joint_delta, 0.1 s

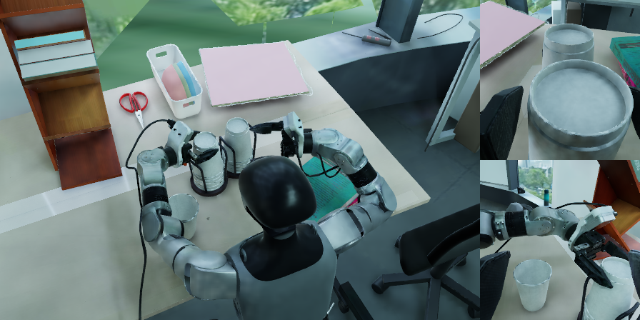R joints -31 -58 -13 -27 71 40 40, 270 -68 280, 37 93 -1, 93 -37 8, 83. L joints -70 28 -23 48 -31 13 -65, 413 2 172, 27 -94 -20, -96 -28 1, 72. Camera -391 246 1117, 58 -25 -77, -38 -92 1

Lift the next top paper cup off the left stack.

R500500500500500500500501 L500500499503501500498483
